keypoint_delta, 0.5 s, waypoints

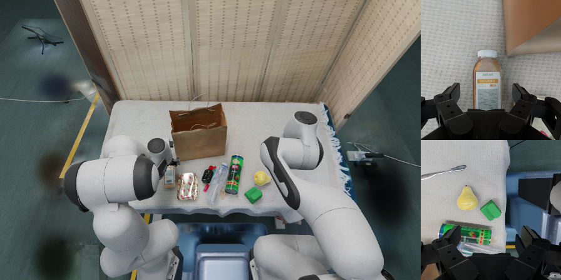R 288 899 447, -3 100 -4, -6 -4 -100, 85. L -209 1119 573, -2 97 23, 100 1 7, 74. Camera 1205, 1 84 55, 100 -1 0

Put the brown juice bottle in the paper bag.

L500560500506499504497501501
